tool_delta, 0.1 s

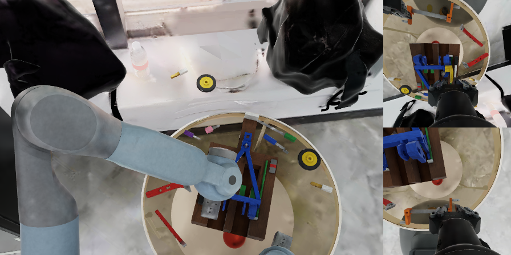R 184 1148 51, 1 100 0, 91 -1 -40, 25. L 68 1044 298, 6 96 26, -97 -1 23, 21. Camera 1232, 0 92 40, 100 0 0

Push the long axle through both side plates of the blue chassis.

R499500507500500500500 L500500500500500500501
